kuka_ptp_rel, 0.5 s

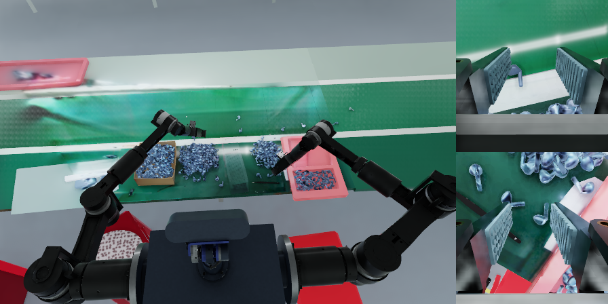R joints -2 32 -97 86 73 7, 481 -288 57, 24 14 -96, 54 -84 1, 38. L joints 5 95 -30 108 -53 153, 728 89 50, 57 -13 -81, -22 -97 0, 45. Camera -136 -35 1152, 56 -2 -83, -6 -100 -1

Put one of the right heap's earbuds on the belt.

R: GRIP(36.7)
L: PTP_REL {A1 -0.33, A2 -0.94, A3 0.25, A4 -0.48, A5 -1.41, A6 0.04}
L: GRIP(44.2)
